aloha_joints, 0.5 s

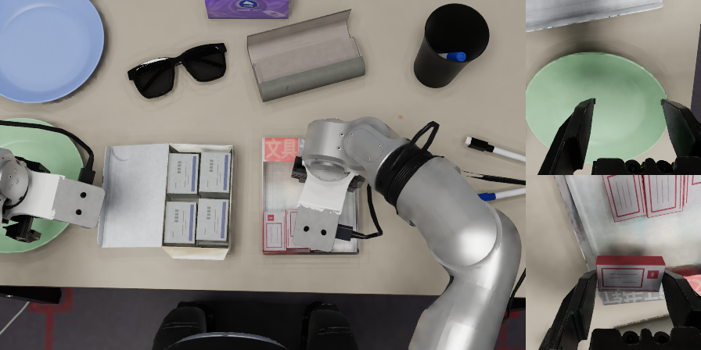R joints -102 -40 107 20 -1 -31 60, 301 -88 60, 6 -5 -100, 18 98 -4, 53. L joints -97 91 -102 -1 -14 5 -71, 247 272 79, -1 0 -100, -99 17 1, 57. Camera 94 -10 905, 24 1 -97, 3 -100 0
[-1.685, 1.584, -1.784, -0.018, -0.252, 0.091, -1.245, 0.70, -1.789, -0.701, 1.860, 0.357, -0.020, -0.547, 1.052, 0.64]

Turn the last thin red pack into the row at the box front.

[-1.685, 1.584, -1.784, -0.018, -0.252, 0.091, -1.245, 0.69, -1.795, -0.728, 1.846, 0.168, 0.193, -0.048, 1.199, 0.46]
